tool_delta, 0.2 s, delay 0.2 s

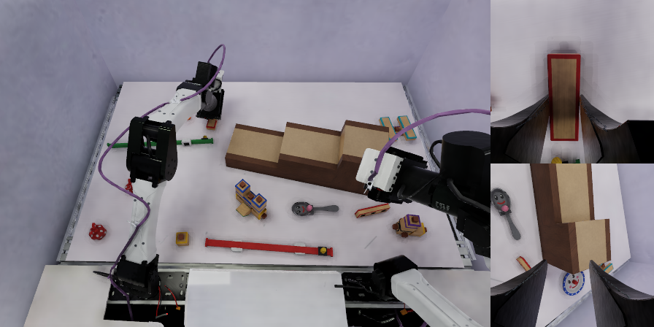R 260 531 293, -50 57 65, 29 -60 75, 45. L -131 812 676, 9 82 56, 99 0 -16, 31. Camera 836, -2 86 51, 100 2 0

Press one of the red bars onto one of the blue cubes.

R500500500500500500501 L502545413493500511469
